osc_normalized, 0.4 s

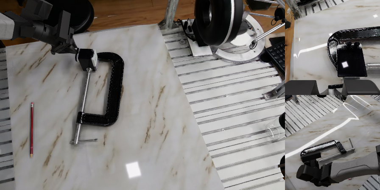R 435 305 41, 78 -11 -62, -28 -94 -18, 9. Camera 482 -291 819, 17 42 -89, 96 -25 7

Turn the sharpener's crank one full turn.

[-0.012, -0.031, -0.001, -0.016, 0.031, 0.001, 0.35]
